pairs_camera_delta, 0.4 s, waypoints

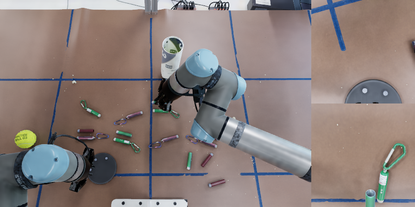R 9 -8 796, -40 33 86, 2 94 -35, 11. L -230 232 700, 0 35 94, 26 -90 34, 22. Camera 795, 1 -35 -94

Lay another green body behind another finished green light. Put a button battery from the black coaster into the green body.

R: position x=+3 y=-5 z=+4 rotation rx=+0.0 ry=-0.2 rz=+4.0 grip=-11 | L: position x=-1 y=+4 z=+5 rotation rx=+0.0 ry=+0.5 rz=+0.9 grip=+1
